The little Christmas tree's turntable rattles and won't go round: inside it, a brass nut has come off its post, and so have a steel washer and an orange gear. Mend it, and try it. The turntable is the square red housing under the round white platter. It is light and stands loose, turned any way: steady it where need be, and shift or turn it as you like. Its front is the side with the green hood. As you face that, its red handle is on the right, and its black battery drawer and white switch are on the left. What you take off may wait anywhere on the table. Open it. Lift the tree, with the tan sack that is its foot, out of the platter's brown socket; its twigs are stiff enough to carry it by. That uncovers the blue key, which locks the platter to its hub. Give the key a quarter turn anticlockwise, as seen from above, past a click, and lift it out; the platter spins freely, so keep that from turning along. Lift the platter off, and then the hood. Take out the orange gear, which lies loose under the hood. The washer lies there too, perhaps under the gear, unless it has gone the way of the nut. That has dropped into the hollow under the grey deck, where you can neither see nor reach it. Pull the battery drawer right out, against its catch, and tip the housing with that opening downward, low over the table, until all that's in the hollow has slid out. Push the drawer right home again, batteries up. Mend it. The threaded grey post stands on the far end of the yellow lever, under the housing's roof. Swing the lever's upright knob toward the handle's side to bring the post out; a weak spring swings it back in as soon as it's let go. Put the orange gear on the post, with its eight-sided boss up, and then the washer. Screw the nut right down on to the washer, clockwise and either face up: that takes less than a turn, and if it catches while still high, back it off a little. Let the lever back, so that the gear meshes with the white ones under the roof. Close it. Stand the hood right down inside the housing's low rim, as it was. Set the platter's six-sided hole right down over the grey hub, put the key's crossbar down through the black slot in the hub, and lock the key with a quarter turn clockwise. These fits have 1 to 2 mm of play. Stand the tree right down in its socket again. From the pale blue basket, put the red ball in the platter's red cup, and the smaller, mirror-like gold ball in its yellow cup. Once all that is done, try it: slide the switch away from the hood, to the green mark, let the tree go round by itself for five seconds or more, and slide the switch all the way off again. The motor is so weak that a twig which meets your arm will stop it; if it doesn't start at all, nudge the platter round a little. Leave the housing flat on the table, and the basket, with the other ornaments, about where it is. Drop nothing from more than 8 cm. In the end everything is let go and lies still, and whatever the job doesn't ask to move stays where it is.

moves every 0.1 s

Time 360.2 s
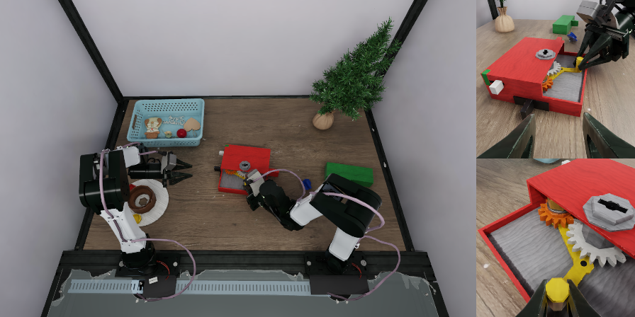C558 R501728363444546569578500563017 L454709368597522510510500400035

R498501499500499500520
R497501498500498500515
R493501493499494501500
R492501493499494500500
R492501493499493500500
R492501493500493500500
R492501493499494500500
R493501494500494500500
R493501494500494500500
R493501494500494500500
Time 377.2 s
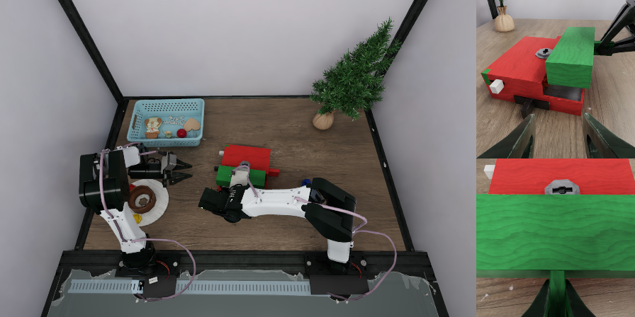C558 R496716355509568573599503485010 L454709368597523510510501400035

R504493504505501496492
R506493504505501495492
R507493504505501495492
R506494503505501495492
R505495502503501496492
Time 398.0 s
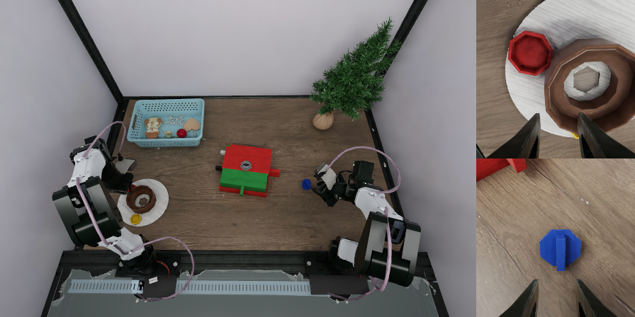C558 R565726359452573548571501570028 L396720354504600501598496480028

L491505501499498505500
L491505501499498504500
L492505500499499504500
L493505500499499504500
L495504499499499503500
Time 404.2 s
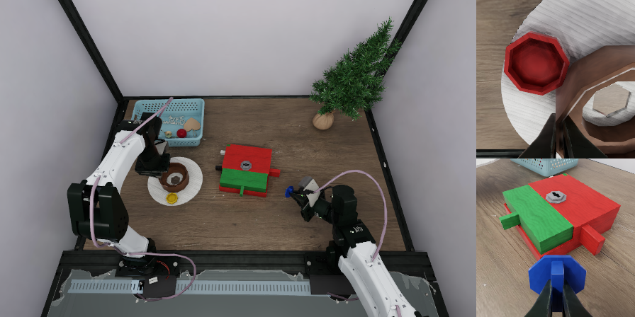C558 R539710346433539563569501573007 L429705362499600498600501499005

R503492508502504502494 L544492514502486499495
R503492507503503501494 L538491512502489499495
R502492507504503501494 L537491511502488499495
R502493506503503500494 L538491512502486499495
R502494505503502500494 L544492513502486499495
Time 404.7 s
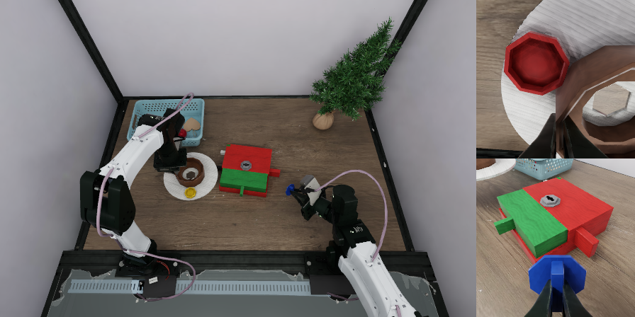C558 R540708348435538565571501570007 L444705366499600498600501508005

R501496503 L538492510502489499495
R500497501 L538492509501488499495
R499498500 L538491510501487499495
L545491513502487498495
L538493509501489498495
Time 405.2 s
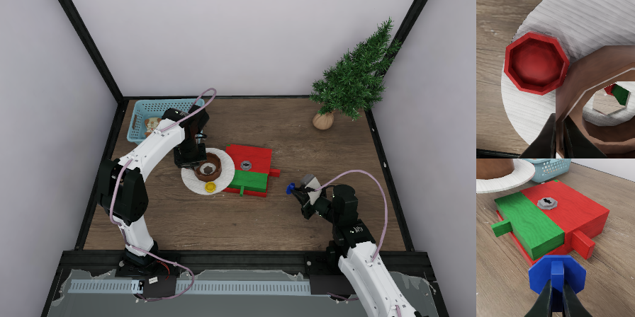C558 R540708348435537566572500570007 L459705369499600499599501517005

L538493508501489498495
L539492509501488499495
L546491511501487499495
L538492508501490499495
L538492505501490499495
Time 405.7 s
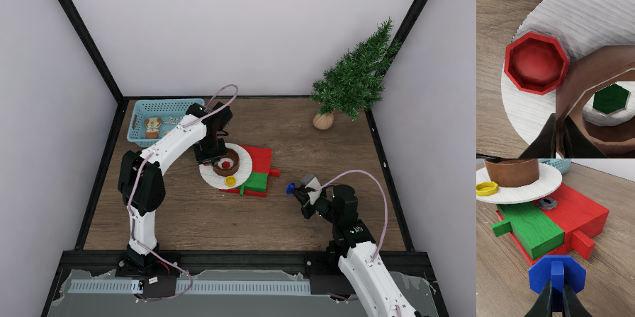C558 R540708348435537566572500570007 L474706373500600499597501525005

L536492504500488499495
L540491507500488499495
L533492506500490499495
L529493502500491500495
L522492499499492500495
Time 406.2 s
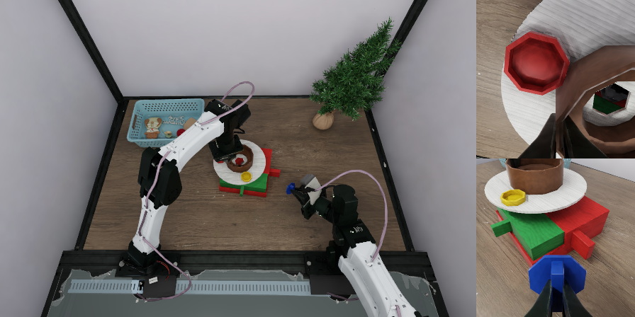C558 R540708348435537566572500570007 L486706377500600500594500533005

L518491499500492500495
L515493499500494500495
L511495497499495500495
L508497498500496500495
L507499498500497499495
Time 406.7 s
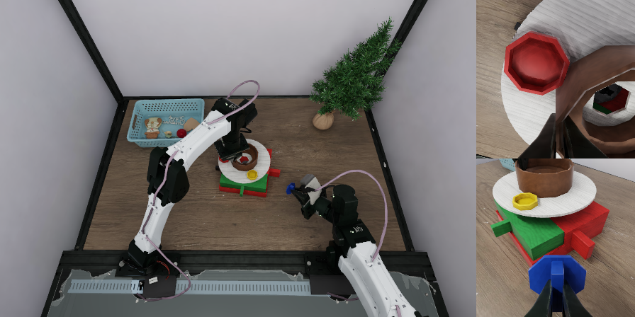C558 R540708348435537567572500570007 L490706377499600499593501537005

L506500498
L506503497
L505506497
L505506497
L506504498
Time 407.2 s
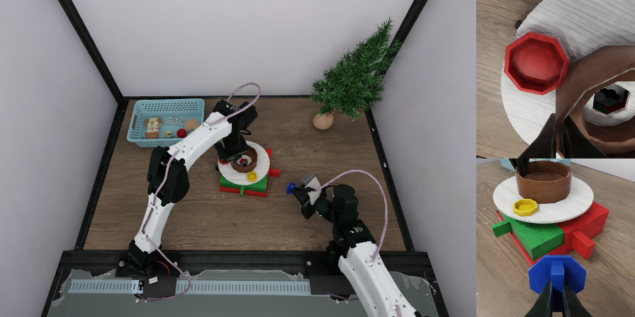C558 R540708348435537566572500570007 L490709377498600498592502538005

L506502498
L506501498
L505499497
L506495498502498498495
L506494498502498498495
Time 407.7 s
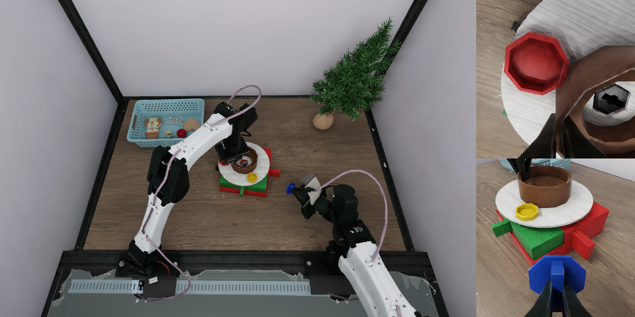C558 R540708348435537566572500570007 L490711377498600498592502538005

L506493497
L505492497
L504493498
L503493499
L501493500
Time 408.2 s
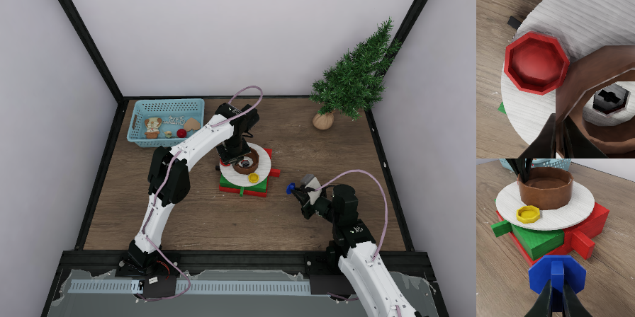C558 R540708348435537566572500570007 L491711376499600498592502539005

L501493500
L500493500
L500494500
L500495500
hold
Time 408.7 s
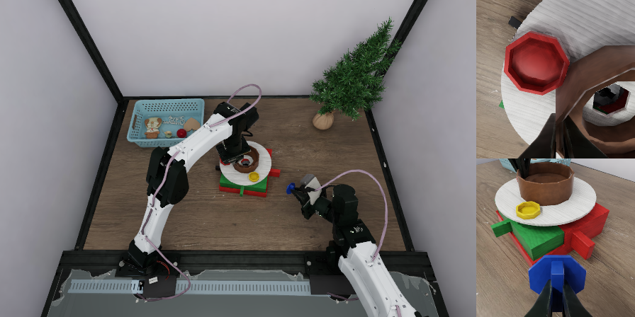C558 R540708348435537566572500570007 L491709376500600499592500540005

hold
L500502500
L500502500
L500502500
L500502500
L500502500
L500502500
hold
L500502500
L500503500
L500504500
L501505500
L501506500
L501507499
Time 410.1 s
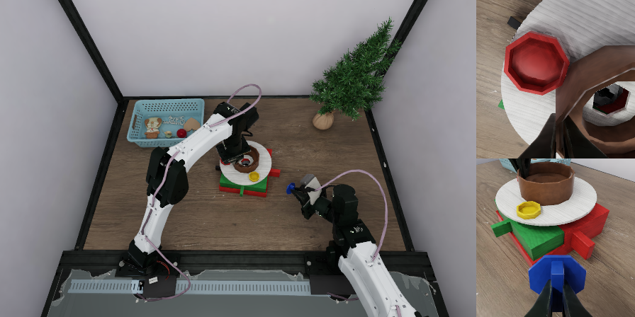C558 R540708348435537566572500570007 L492709377500600500592500540005

L501507499
L501507499
L501506499
L501507499500499500495
L501507498
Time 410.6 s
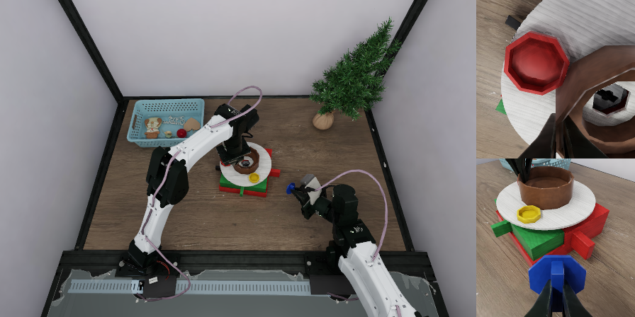C558 R540708348435537566572500570007 L492711376500600499592501540005

L502504499
L502501500
hold
hold
hold
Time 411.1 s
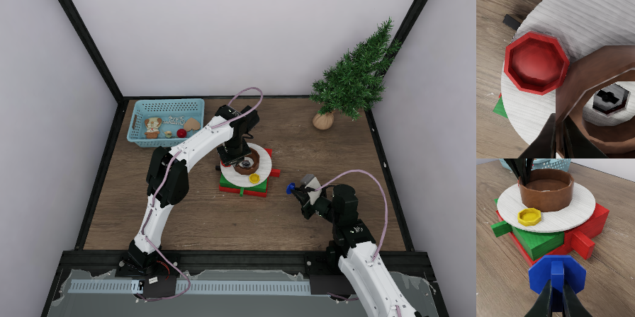C558 R540708348435537566572500570007 L492712376500600499592500540005

hold
hold
hold
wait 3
L500500500
L500501500
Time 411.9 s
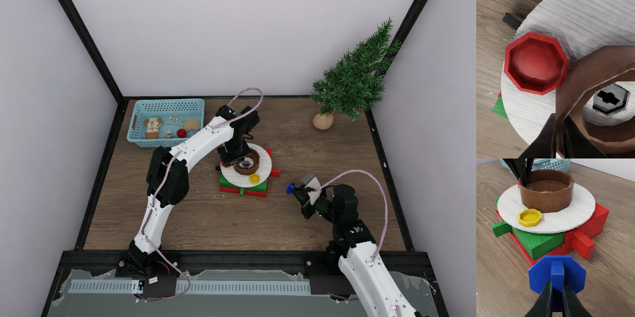C558 R540708348435537566572500570007 L492713376500600499591501541005

L500502500
L500502500500500501495
hold
L500501501
L500502501
L500503501
L499503501
L499503501
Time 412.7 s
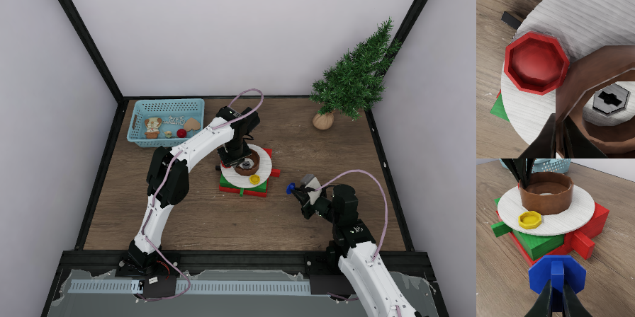C558 R540708348435537566572500570007 L492713376500600499591501541005

L499503501
L499502501
L499502501
L499502501
L499502501
L499502501
L499502501
L499502501
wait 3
L500502499500496501495
L501502497501491500495
L502502495501486500495
L503501494501484499495
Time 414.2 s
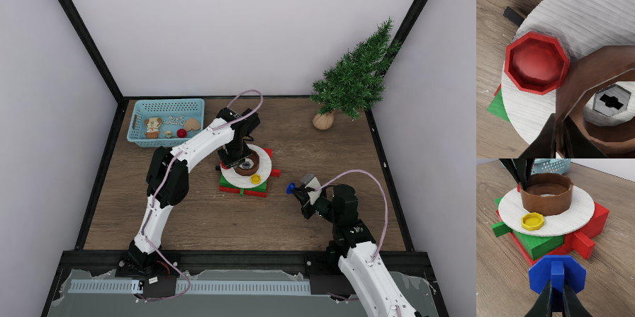C558 R540708348435537566572500570007 L492714375500600499588501547005

L504500494501482499495
L504500494501482499495
L505500494501481499495
L505500494501481499495
L505500495500481500495
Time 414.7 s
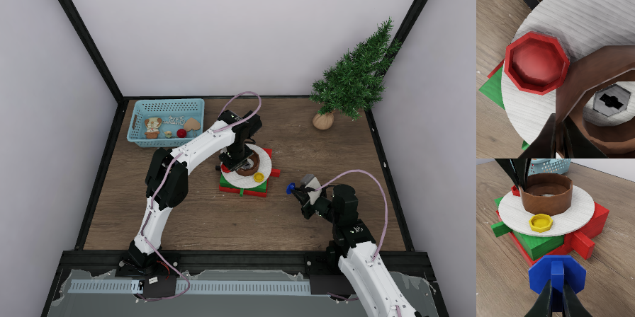C558 R540708348435537566572500570007 L494714373500600500577500564005

L505500495500481500495
L504500496500486500495
L502499498500491500495
L501500499500495500495
L501500499500497500495
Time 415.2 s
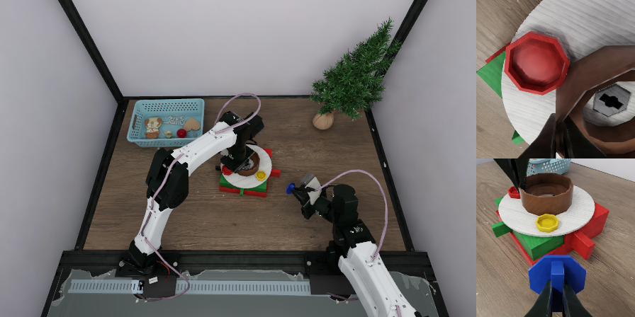C558 R540708348435537566572500570007 L494714372500600500568500573005

L500500500
hold
L500499500500499500523
L500500500500499500523
L500499500500500500520
